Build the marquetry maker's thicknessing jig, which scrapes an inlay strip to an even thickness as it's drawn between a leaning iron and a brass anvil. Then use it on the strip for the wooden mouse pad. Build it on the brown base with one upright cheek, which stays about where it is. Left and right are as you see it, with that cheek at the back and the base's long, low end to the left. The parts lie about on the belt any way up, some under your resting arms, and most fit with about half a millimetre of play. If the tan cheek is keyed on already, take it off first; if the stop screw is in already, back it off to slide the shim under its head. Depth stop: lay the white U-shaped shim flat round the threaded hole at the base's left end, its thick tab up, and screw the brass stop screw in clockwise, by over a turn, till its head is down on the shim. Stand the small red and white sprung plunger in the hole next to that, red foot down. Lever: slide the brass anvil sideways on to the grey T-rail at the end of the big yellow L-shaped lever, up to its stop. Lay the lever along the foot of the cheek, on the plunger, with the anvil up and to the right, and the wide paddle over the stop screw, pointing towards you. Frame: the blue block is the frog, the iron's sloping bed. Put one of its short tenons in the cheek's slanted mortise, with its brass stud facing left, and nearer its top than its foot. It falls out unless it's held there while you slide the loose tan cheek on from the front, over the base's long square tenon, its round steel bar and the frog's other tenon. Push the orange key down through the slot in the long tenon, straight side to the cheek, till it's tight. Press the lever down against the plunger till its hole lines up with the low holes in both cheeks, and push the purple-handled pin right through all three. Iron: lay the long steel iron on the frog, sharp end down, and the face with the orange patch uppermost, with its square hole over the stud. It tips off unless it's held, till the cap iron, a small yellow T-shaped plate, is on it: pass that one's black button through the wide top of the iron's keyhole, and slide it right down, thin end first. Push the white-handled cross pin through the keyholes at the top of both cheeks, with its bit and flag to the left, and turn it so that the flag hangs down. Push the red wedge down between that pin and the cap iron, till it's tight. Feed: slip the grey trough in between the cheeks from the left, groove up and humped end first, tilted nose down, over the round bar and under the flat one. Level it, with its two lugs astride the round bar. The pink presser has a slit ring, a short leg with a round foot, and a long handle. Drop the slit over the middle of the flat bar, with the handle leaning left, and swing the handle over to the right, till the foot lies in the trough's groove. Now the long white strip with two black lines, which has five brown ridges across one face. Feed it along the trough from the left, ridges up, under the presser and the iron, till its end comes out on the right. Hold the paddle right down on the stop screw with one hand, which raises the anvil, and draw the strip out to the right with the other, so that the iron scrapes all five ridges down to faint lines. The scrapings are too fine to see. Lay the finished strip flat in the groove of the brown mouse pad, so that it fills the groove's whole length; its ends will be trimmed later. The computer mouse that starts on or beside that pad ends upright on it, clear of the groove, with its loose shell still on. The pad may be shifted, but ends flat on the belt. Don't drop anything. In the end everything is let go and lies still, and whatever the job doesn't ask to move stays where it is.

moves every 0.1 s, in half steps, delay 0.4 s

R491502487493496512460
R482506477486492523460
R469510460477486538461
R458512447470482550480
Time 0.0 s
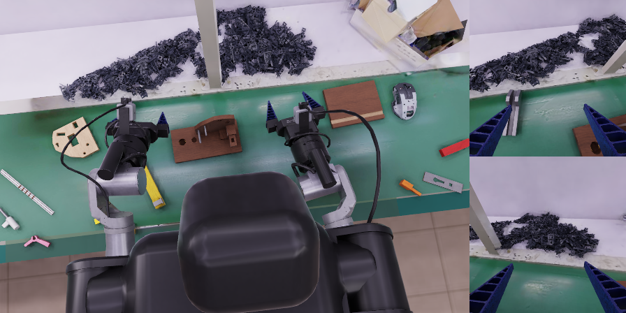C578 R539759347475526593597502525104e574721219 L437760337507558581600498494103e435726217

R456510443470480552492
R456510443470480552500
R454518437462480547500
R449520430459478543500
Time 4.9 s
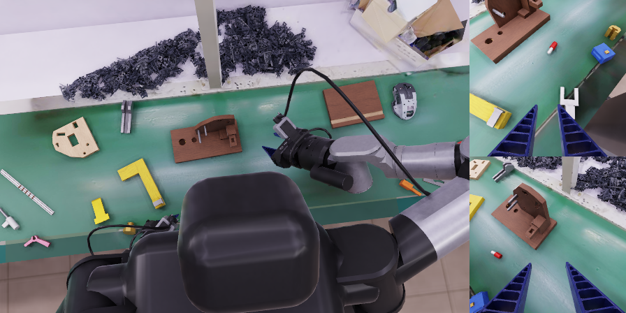C578 R526758315441569541564509576051e612660273 L464775259547566559576503436030e407685174

R510502505502500500500 L501504492
R504500502 L500502496
R504502498
hold
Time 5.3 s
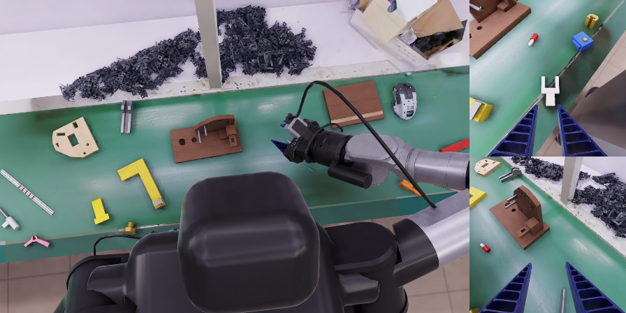C578 R531757319435563542555501584051e616662267 L467777251550567555572503430030e404682174

hold
hold
hold
hold
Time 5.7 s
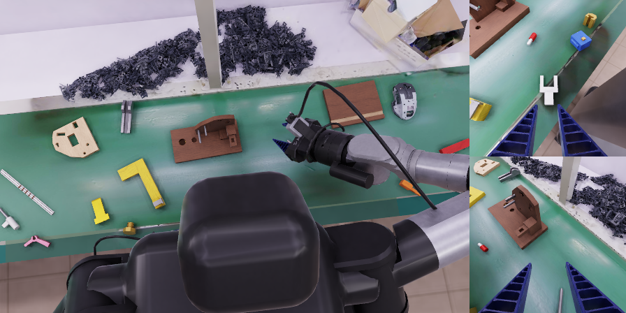C578 R532757320435563543555500584051e616662266 L467777250551567554572502430030e404683174

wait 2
L506518506500500502500
L511534511498500504500
L511528511
L509522511
L507522509
L505518508500500502500
L505514508
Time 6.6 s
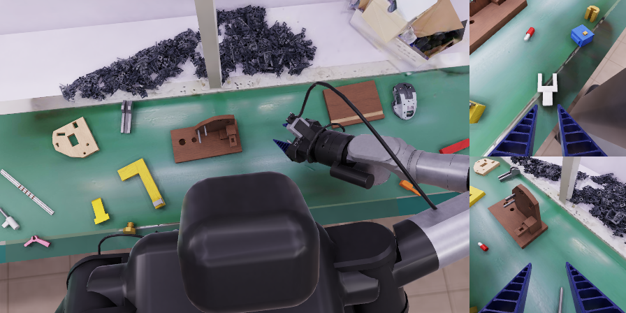C578 R532757319435563543555500584051e616662266 L468781251550568553571503430030e406686174

L505512508
L506512506
L506512506
L503512508
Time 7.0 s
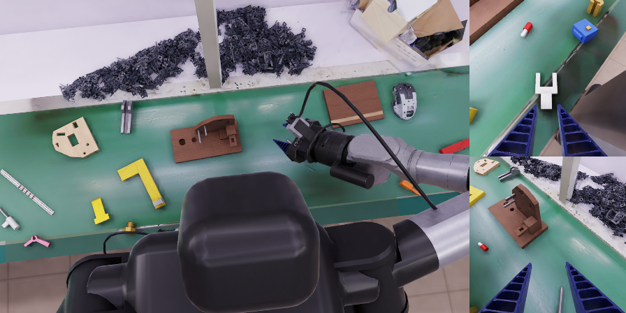C578 R532757319435563543555500584051e616662266 L469786252549569553571503430030e408690175

L502508506
L502502504500500500470
L502500504500500500470
L502498504500500500484
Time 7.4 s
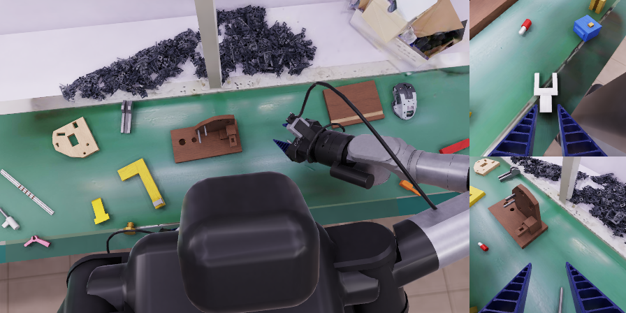C578 R532757319435563543555500584051e616662266 L470788253549569553571503430030e410692176

L502498504500500500484
L502498504500500500484
L502498504
L502498504
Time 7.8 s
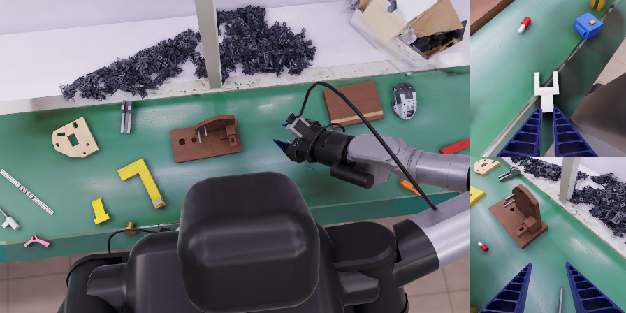C578 R532757319435563543555500584051e616662266 L470789253549569553571503430016e410693177

L502498504
L500498504
L500498504
L500498504
